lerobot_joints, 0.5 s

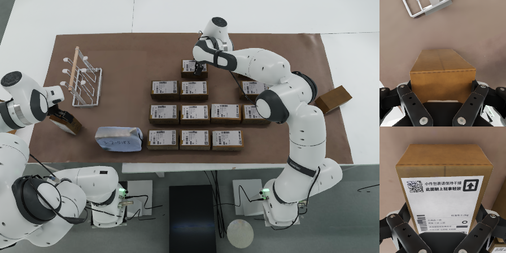R joints 18 40 10 -81 11 130 112, 646 -9 32, 1 30 -95, -100 2 0, 88. L joints 1 -37 25 -156 15 122 38, 305 604 129, 0 0 -100, -35 -94 0, 81. Camera -140 10 1135, 37 1 -93, -1 -100 -1
{"right_j1.pos": 18.1, "right_j2.pos": 39.9, "right_j3.pos": 9.8, "right_j4.pos": -81.1, "right_j5.pos": 10.7, "right_j6.pos": 129.8, "right_j7.pos": 112.3, "right_grip.pos": 100, "left_j1.pos": 1.3, "left_j2.pos": -37.3, "left_j3.pos": 25.3, "left_j4.pos": -155.6, "left_j5.pos": 15.3, "left_j6.pos": 122.4, "left_j7.pos": 38.4, "left_grip.pos": 92}

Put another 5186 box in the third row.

{"right_j1.pos": 17.6, "right_j2.pos": 29.7, "right_j3.pos": 10.9, "right_j4.pos": -81.7, "right_j5.pos": 13.0, "right_j6.pos": 117.0, "right_j7.pos": 112.8, "right_grip.pos": 100, "left_j1.pos": 1.1, "left_j2.pos": -40.2, "left_j3.pos": 24.1, "left_j4.pos": -141.4, "left_j5.pos": 5.5, "left_j6.pos": 103.3, "left_j7.pos": 28.5, "left_grip.pos": 47}
